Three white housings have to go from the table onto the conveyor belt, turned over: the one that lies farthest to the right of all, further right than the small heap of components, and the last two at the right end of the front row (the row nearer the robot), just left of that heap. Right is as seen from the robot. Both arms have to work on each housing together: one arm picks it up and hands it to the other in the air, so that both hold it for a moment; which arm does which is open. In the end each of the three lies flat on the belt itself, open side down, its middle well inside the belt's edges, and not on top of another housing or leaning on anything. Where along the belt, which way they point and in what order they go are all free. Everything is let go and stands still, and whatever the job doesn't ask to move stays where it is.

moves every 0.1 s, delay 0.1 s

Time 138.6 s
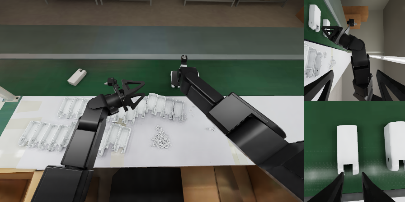C559 R540642361504587548600500492023e580590276 L496607326588500547501400499073e434609228

R501485469502502500500
R501488462501502501500
R505490476
R503488478502501500500
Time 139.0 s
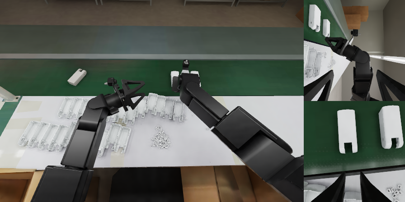C559 R541638350506587549599500488024e584594268 L496607326588500547501400499073e434609228

R502487470501503500500
R501490461500502500500
R501494472
R500491474501500499500
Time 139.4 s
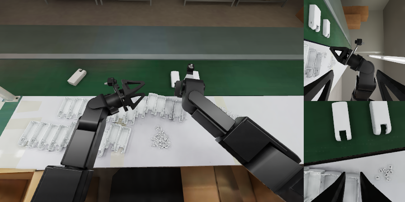C559 R541634339508587548599501484024e587596262 L496607326588500547501400499073e434609228

R503490468501503499500
R501493464
R501503470500500500500
R503508479501501499500
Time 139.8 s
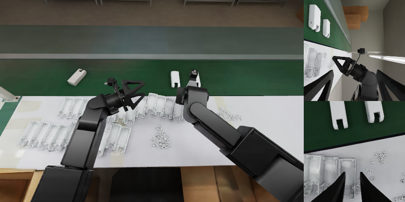C559 R542632328510587548598501479024e590598257 L496607326588500547501400499073e434609228

R503509485
R501511491
R502510498
R502513497
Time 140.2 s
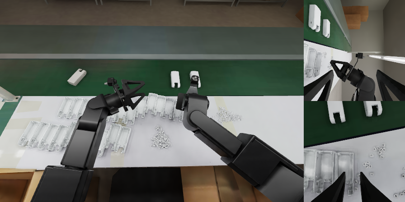C559 R542634326510586550598501479024e590599253 L496607326588500547501400499073e434609228

R502513496
R502514497
R502511498
R501510498
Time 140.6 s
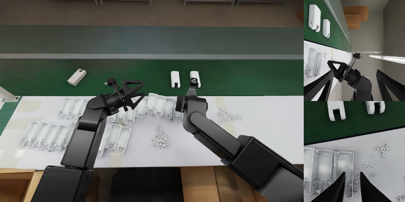C559 R543638325511586550598500480024e590600252 L496607326588500547501400499073e434609228

R500511498
R500510497
R500507497
R500505497
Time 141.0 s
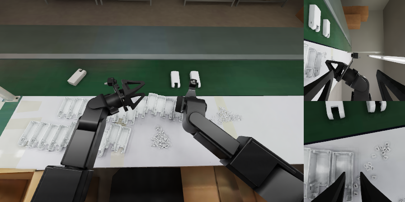C559 R543640326511586550598500480024e589600252 L496607326588500547501400499073e434609228

R499504497
R499504497
R499504497
R500504497
R500504497
R500504497
R500504497
R500504497
R500503498
hold
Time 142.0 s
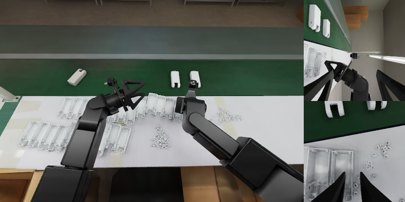C559 R543641325511587549598500479024e589600251 L496607326588500547501400499073e434609228

hold
hold
R500502500
R500503500 L501500499
R500507500 L501500500
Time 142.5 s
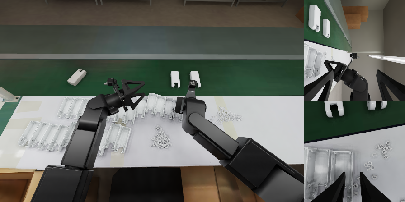C559 R543641325511586549598500479024e588601251 L496607326588500547501400499073e434609228

R500510501500501500500 L502499500
R500513501
R500515501 L502499499
R501514501499502500500 L502499499
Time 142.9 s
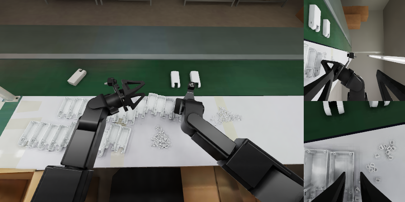C559 R542645326511586550598500479024e587602250 L496607326588500547501400499073e434609228

R502513501
R500509500 L502499499
R501507500
R501504500500500500475 L502499499
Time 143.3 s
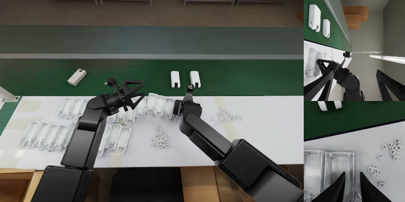C559 R543649327511586549597500477024e585602249 L496607326588500547501400499073e434609228

R500501500500500500475 L502499499
R500500499499500500490 L502499499
hold
R500498500
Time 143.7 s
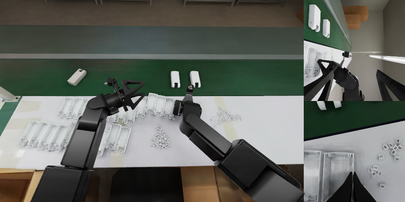C559 R543650327511586549597500477002e585602249 L496607326588500547501400499073e434609228

R500496500
R501487500
R502478500
R503467504503499500498
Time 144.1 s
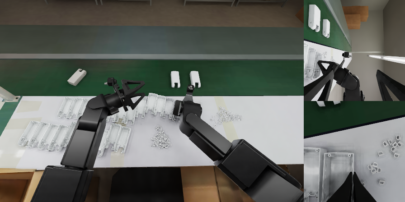C559 R543649324511589545597500475002e586602250 L496607326588500547501400499073e434609228

R503458509505498501498
R497457513506498506498
R493460514506497510498
R488468512505497516498
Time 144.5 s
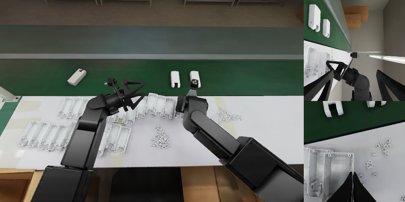C559 R540638325503589546597508478002e589601250 L496607326588500547501400499073e434609228

R491469515506499518498e501503490
R492473513505500518498
R486479507503499520498
R483479507504499520498
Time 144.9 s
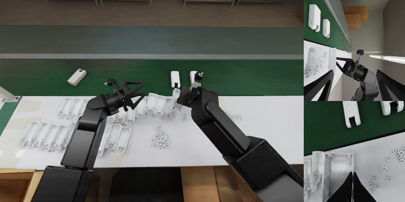C559 R536630330478584550592535481002e588602247 L496607326588500547501400499073e434609228

R486478509504499520498
R485481507503499520498
R487484508504500518498
R486487507503499519498
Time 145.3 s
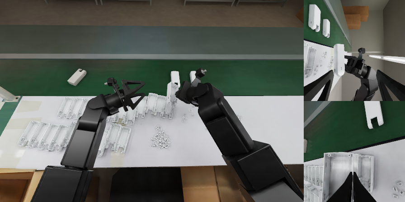C559 R528623333454571554578561486002e585604242 L496607326588500547501400499073e434609228

R487491507502499519498
R490495509501500518498
R489497507500500518498
R489497508501499518498
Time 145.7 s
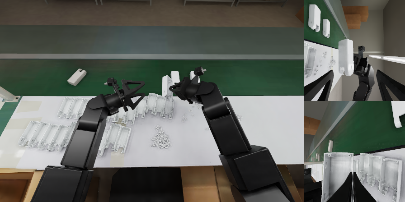C559 R522618336434551555557582492002e580607239 L496607326588500547501400499073e434609228

R488497508501499518498
R489499508500500518498
R487497507500499518498
R488499507500499516498
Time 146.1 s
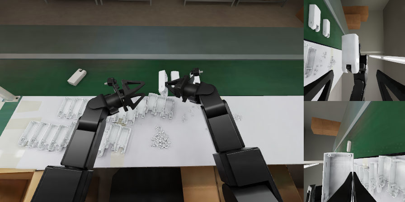C559 R515615339421528554531595497002e574608238 L496607326588500547501400499073e434609228

R491499507500499514498
R493498507500499511498
R494496507501499509498
R494494508501499508498
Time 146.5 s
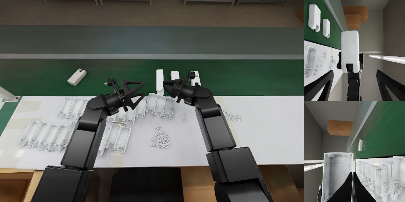C559 R512615340416513553513599497002e569609238 L496607326588500547501400499073e434609228

R494492509502500508498
R494490510502500507498
R494492508501499506498
R496491508502499506498
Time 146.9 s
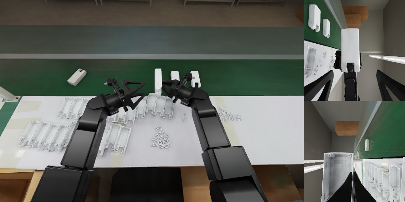C559 R510614341415503553503600498002e566609239 L496607326588500547501400499073e434609228

R498492508502500503498e504497510
R499493507e506497509
R499493505502498498498
R500494504502498498498
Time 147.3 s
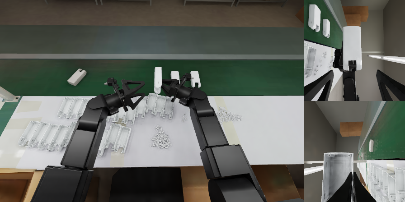C559 R509614342416500554498600498002e566609240 L496607326588500547501400499073e434609228

R501494504503499498498
R501494504502499498498
R500495504502498498498
R500494503502498498498
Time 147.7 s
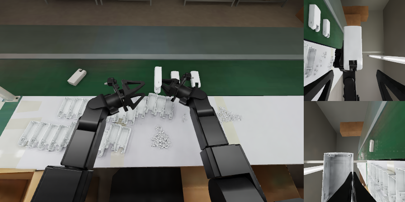C559 R510614342416500554498600498002e566609240 L496607326588500547501400499073e434609228

R501495504
R501494504502499498498
R501494504502499498498
R500494504502499498498
R500494504502499498498
R500494503502498498498
R500493503502498498498
R500493504502499498498
R501493504503499498498
R500493504503499498498
R500494504502499498498
R500494503502498498498
R500493503502498498498
R500494504502499498498
R500493504503499498498
R500493504503499498498
R500494503502499498498
R500494503 L504500502
R500493503502498498498 L507501504
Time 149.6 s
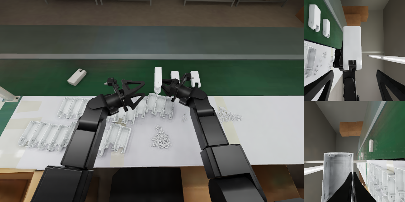C559 R510614342416500554498600498002e566609240 L496607326588501547501400499073e434609229

R500493503502498498498 L515501510499501500500
R500493504503499498498 L524501513
R500493504503499498498 L531499516
R500493504502499498498e511497508 L530501515499502499500
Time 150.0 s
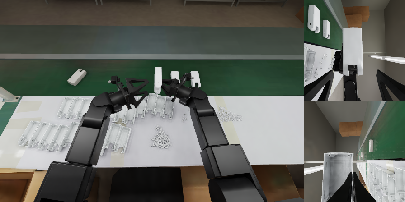C559 R510614342416500554498600498002e567609240 L502607330588501547502400499073e437609232

R500493503502498498498e512496508 L524503511
R501493503503498498498 L518500510
R500492505503499499498 L512501506
R499492504502499499498 L509500504
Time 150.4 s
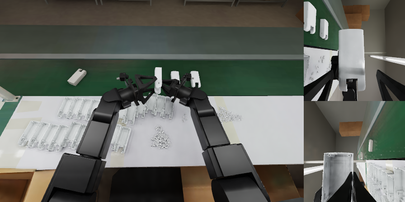C559 R510614342416500554499600498002e568609240 L508607333589502546502400500073e440609236

R499493504 L506500503499500500460
R499492504503498499498 L506499502500501500460
R499492504503498499498e508497508 L507497502500501499472
R499494504 L506497502500501499488
